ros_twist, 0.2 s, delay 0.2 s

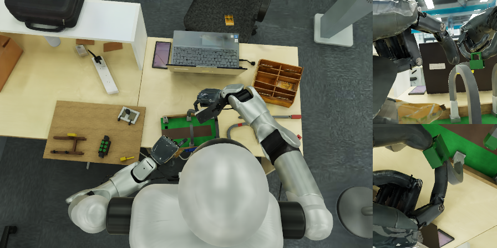R 426 -5 170, -39 24 -89, 51 86 1, 19, tips 28 112 124, 18 138 134, 2 107 74, -19 110 78, -39 109 74. L 291 73 144, 53 -45 -72, -65 33 -68, 52, tips 55 -103 120, 62 -161 129, 28 -105 67, 7 -114 72, -12 -119 68. Camera -21 46 1323, 33 1 -94, 3 -100 0

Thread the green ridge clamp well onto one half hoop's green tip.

right_twist: {linear: {x: 0.011, y: 0.018, z: 0.001}, angular: {x: 0.00, y: 0.00, z: 0.00}}
right_gripper: {position: 0.000}
right_thumb: {thumb_x: 0.000, thumb_y: 0.000, thumb_z: 0.000}
right_index: {index_x: 0.000, index_y: 0.000, index_z: 0.000}
right_middle: {middle_x: 0.000, middle_y: 0.000, middle_z: 0.000}
right_ring: {ring_x: 0.000, ring_y: 0.000, ring_z: 0.000}
right_little: {little_x: 0.000, little_y: 0.000, little_z: 0.000}
left_twist: {linear: {x: 0.000, y: 0.000, z: 0.000}, angular: {x: 0.00, y: 0.00, z: 0.00}}
left_gripper: {position: 0.058}
left_thumb: {thumb_x: 0.000, thumb_y: 0.000, thumb_z: 0.000}
left_index: {index_x: 0.000, index_y: 0.000, index_z: 0.000}
left_middle: {middle_x: 0.000, middle_y: 0.000, middle_z: 0.000}
left_ring: {ring_x: 0.000, ring_y: 0.000, ring_z: 0.000}
left_little: {little_x: 0.000, little_y: 0.000, little_z: 0.000}
